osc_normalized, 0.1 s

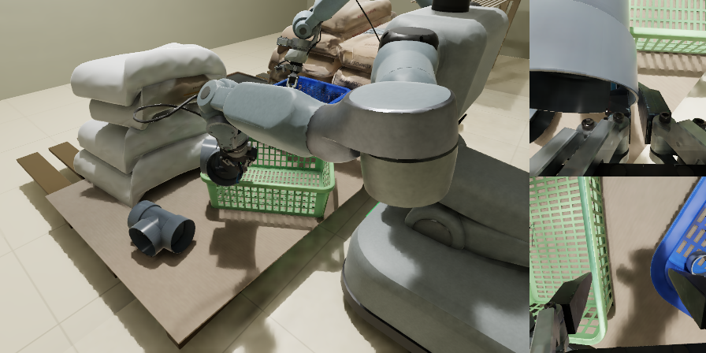R 531 -136 258, -1 28 -96, 52 -82 -24, 71. L 307 356 271, 30 -41 -86, -79 -61 1, 8. Camera -207 848 756, 54 -61 -58, -75 -66 0

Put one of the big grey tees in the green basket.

[0.000, 0.000, 0.000, 0.000, 0.000, 0.000, -0.40, 0.020, -0.056, 0.000, 0.005, 0.004, -0.020, 1.00]
